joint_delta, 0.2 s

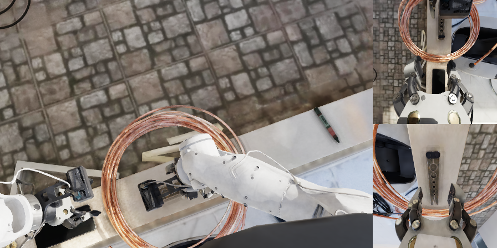R joints -47 -87 15 -52 -79 -43 44, 327 41 59, -4 22 -97, 97 23 1, 66. L joints 63 -28 -28 -85 70 -37 7, 307 252 168, 15 -65 -74, -97 -23 0, 60. Camera 190 45 1203, 25 -4 -97, -14 -99 0

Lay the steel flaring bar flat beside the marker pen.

R498502496506498499503499 L500500500500500500500501
